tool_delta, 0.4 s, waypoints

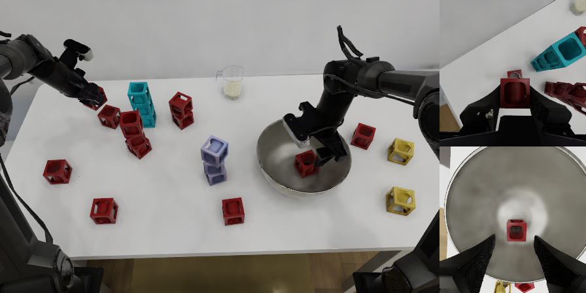R 204 606 429, -9 99 -6, -31 3 95, 68. L -338 574 583, 21 90 37, 86 1 -50, 44. Camera 695, -1 81 59, 100 2 0

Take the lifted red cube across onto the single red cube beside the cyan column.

R493500502499498499500 L500502501497499501475
